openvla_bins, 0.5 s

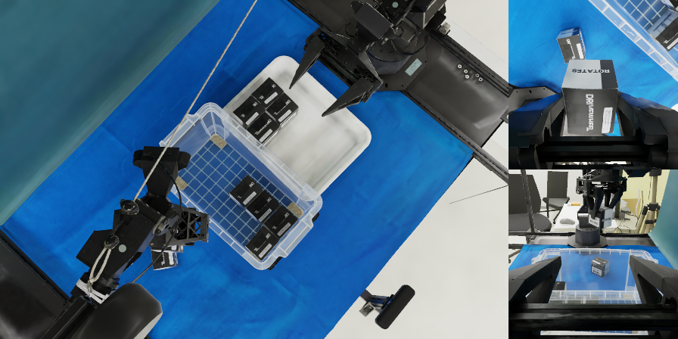R 102 -130 970, -68 71 -16, -73 -67 11, 70. L -151 108 971, 1 21 98, 100 4 -2, 47. Camera 1230, 0 -20 -98

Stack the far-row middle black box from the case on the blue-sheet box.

128 128 128 128 128 128 255 103 147 154 128 123 99 153
